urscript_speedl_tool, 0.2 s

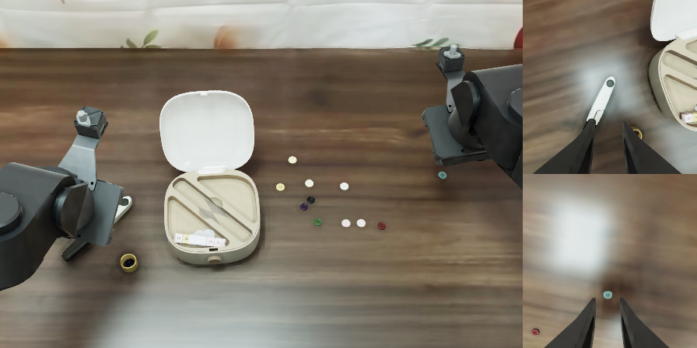R 245 729 476, -5 98 19, 98 1 19, 24. L -193 697 376, 11 90 41, 96 0 -26, 27. Camera 770, 0 85 52, 100 0 0

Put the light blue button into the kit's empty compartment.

speedl(in_tool([0.001, 0.000, -0.003, 0.00, 0.00, 0.00]), a=5) # right
rq_move(190) # right
speedl(in_tool([0.000, 0.000, 0.000, 0.00, 0.00, 0.00]), a=5) # left
rq_move(184) # left
